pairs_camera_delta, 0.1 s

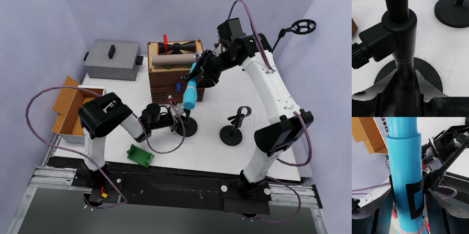R 62 -131 703, -62 16 77, 69 60 42, 40. L 49 16 913, 93 -18 33, 33 82 -48, 17. Camera 849, 2 -53 -85

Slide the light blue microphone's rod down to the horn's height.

R: position x=+0 y=+9 z=+25 rotation rx=-0.7 ry=+1.2 rz=-0.8 grip=-40 | L: position x=+2 y=-3 z=-3 rotation rx=-0.9 ry=+1.1 rz=-1.4 grip=-17
